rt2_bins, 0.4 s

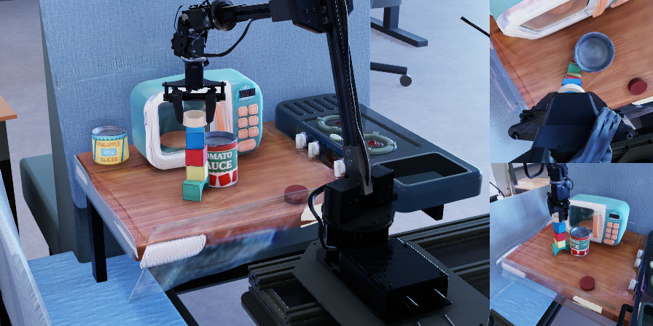R 349 106 147, 2 0 -100, -35 -94 -1, 41. Camera -889 554 638, 84 -36 -40, -40 -92 0

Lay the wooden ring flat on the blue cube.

0 129 128 127 128 128 128 120
